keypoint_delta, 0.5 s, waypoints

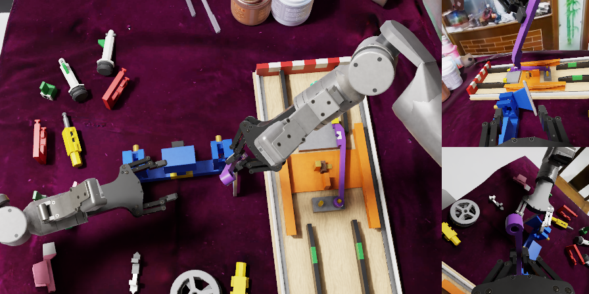R 21 848 256, -71 63 -33, -62 -33 71, 8. L -95 954 257, 93 14 33, 31 15 -94, 52. Camera 1113, 0 95 32, 100 0 0

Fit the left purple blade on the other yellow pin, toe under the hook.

R557477513552549533553553511 L495480562471578452488598467
